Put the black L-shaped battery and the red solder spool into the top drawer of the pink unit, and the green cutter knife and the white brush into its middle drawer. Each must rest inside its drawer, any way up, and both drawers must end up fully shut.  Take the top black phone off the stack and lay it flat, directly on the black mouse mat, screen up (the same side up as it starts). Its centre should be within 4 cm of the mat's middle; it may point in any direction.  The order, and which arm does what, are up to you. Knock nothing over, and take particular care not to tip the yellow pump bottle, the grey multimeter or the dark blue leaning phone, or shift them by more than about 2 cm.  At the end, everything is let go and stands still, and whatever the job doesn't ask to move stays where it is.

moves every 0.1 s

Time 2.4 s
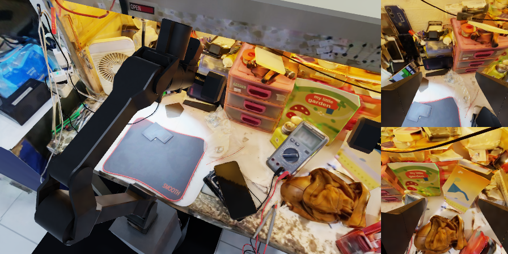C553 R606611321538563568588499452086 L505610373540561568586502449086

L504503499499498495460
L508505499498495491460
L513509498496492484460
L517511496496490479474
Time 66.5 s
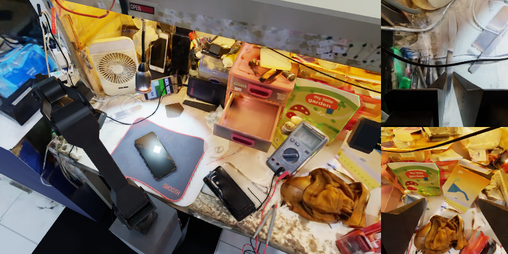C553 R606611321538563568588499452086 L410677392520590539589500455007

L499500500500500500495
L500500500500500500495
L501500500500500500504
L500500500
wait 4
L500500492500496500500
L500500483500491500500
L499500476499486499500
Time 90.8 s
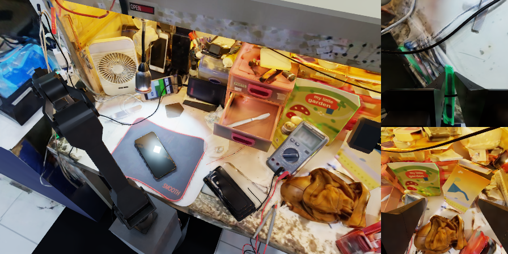C553 R606611321538563568588499452086 L400675386495597526556524421010

L506500497499516500490
L507500496500518500490
L507500496500519500490
L508500497500520500490
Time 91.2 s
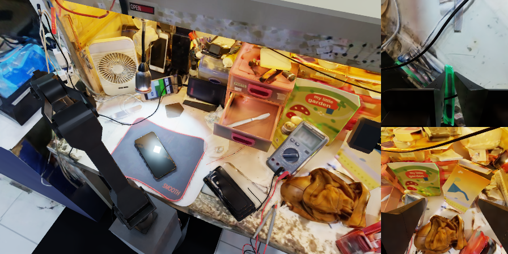C553 R606611321538563568588499452086 L403675384501597526535524409010

L508499497500520500490
L507499497500519500490
L507499497500519500490
L506499497500519500490
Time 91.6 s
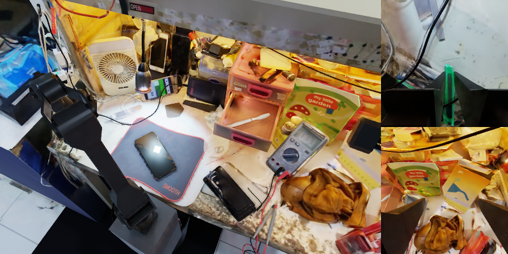C553 R606611321538563568588499452086 L406675383509597524509523403010

L507500496500520500490
L507500496500520500490
L509499496500521500490
L510499495500522499490
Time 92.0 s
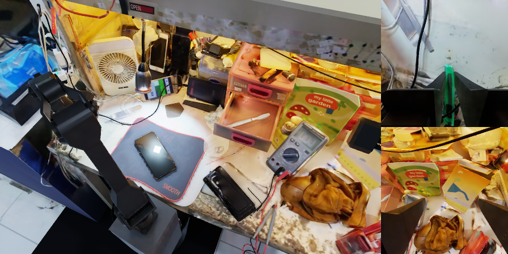C553 R606611321538563568588499452086 L409675381515597521482523404010

L513499494501523499490
L516498492501522500490
L519491491500515501490
L521484490500509500490
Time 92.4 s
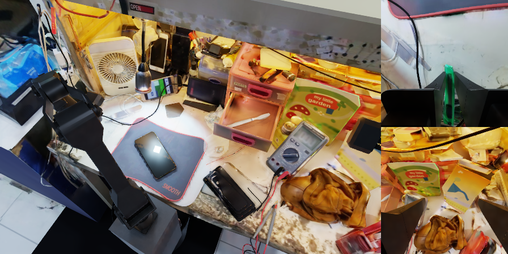C553 R606611321538563568588499452086 L416673379520597516458524412010

L527474487501502499490
L532469484502498499490
L540471480503497497490
L546476476504498496490
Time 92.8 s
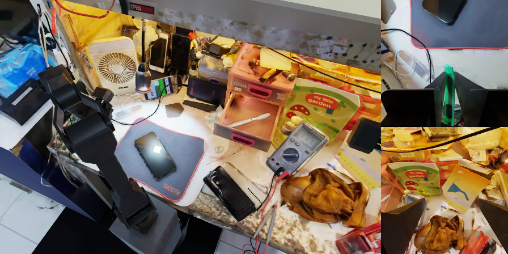C553 R606611321538563568588499452086 L430662372523595520460527413010

L547480474504498495490
L546481474504498496490
L541483478504498496490
L536485480504498496490
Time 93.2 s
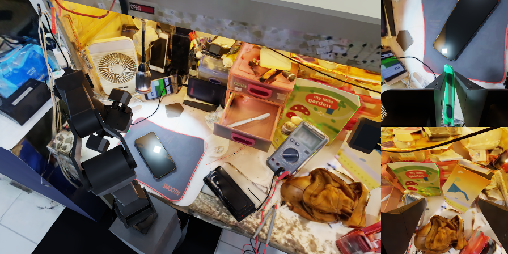C553 R606611321538563568588499452086 L448654363527593525464534413010

L536485480504498496490
L537484480504499497490
L542484478504498496490
L546483478505498496490
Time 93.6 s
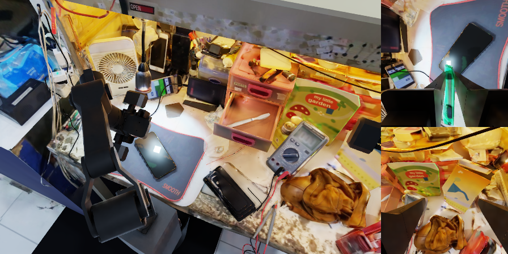C553 R606611321538563568588499452086 L464648355531590531468541415010

L551484480504498496490
L554484483504499497490
L556487489504498497490
L557488493503499497490
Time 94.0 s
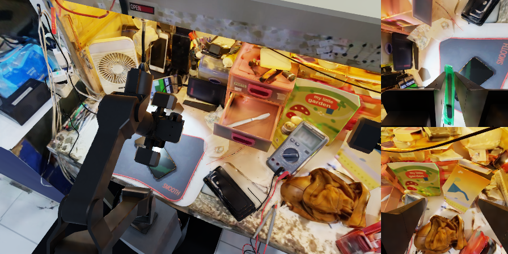C553 R606611321538563568588499452086 L487642349534587536471546416010

L559491498502499498490
L559492502
L559495505502499499490
L558494507
